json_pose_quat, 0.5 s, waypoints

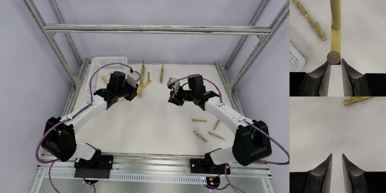R 314 -96 175, 36 75 -55, 92 -39 7, 16. L 342 102 191, 63 -53 -56, -65 -76 -2, 18. Camera -181 15 928, 56 3 -83, 4 -100 -1
{"right": {"position": [0.314, -0.096, 0.175], "rotation": [0.234, -0.724, -0.501, -0.412], "gripper": 0.016}, "left": {"position": [0.342, 0.102, 0.191], "rotation": [0.157, 0.827, -0.312, 0.441], "gripper": 0.018}}

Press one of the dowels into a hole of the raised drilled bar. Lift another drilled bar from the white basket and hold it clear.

{"right": {"position": [0.298, -0.157, 0.145], "rotation": [0.175, -0.744, -0.575, -0.291], "gripper": 0.015}, "left": {"position": [0.326, 0.102, 0.182], "rotation": [0.117, 0.851, -0.229, 0.459], "gripper": 0.000}}
